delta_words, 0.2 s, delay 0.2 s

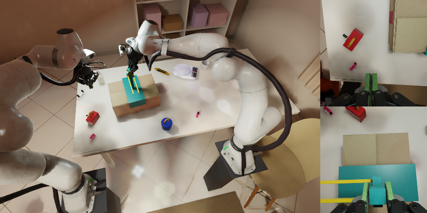R -201 776 845, -47 87 -16, -31 0 95, 23. L -405 748 691, -1 100 0, 95 1 32, 0. Camera 1084, 0 81 59, 100 0 0

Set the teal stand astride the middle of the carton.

R right 1 down 2 near 1 tipaway 0 open 26 L right 0
